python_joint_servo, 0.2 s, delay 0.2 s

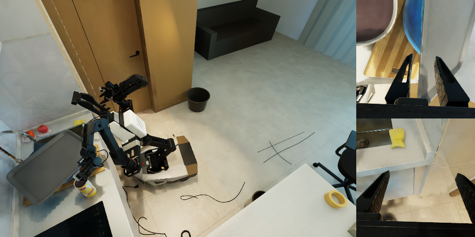R joints 0 0 2 -1 1 0, 139 -330 144, 90 0 -44, 1 -100 1, 93. L joints 64 61 -39 44 -73 -1, 230 347 186, 71 -32 -62, 45 -46 76, 27. Camera -227 1002 1223, -18 -64 -75, -96 27 0
right.servo_j([0.003, 0.007, 0.030, -0.020, 0.010, -0.003])
right.gripper.move(0.093)
left.servo_j([1.111, 1.061, -0.685, 0.765, -1.276, -0.022])
left.gripper.move(0.027)

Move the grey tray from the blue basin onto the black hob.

left.servo_j([0.820, 0.943, -0.519, 0.173, -1.058, -0.588])
